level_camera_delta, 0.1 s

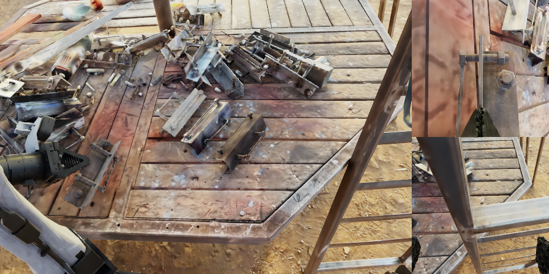R 317 255 330, 8 56 83, 99 2 -11, 94. L -298 490 367, 61 58 54, 74 -67 -12, 3. Camera 561, -5 76 65, 100 7 0

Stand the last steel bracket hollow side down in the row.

R500500500500500500500 L501483502502500499497
